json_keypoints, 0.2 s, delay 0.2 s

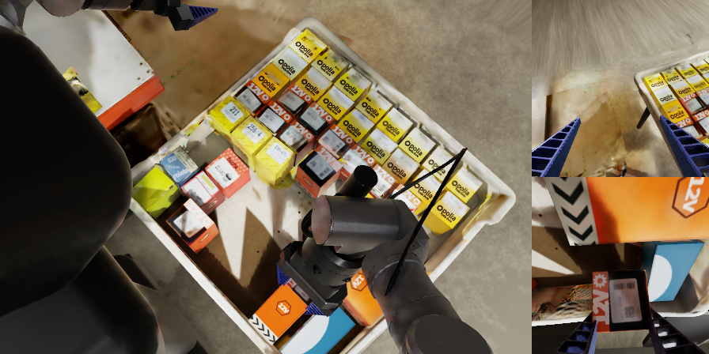R 220 -184 115, -34 -2 -94, 6 -100 0, 54. L 443 321 245, 80 -21 -56, -26 -97 -1, 103. Camera 147 -193 1104, 17 20 -96, 75 -66 0
{"right": {"points": [261.3, -182.0, 227.9, 217.8, -147.6, 115.2, 222.1, -221.3, 115.2]}, "left": {"points": [347.5, 345.8, 312.6, 427.3, 261.1, 244.4, 459.5, 380.2, 245.7]}}

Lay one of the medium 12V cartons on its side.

{"right": {"points": [261.9, -183.0, 222.7, 219.8, -168.2, 110.1, 221.5, -202.2, 110.1]}}
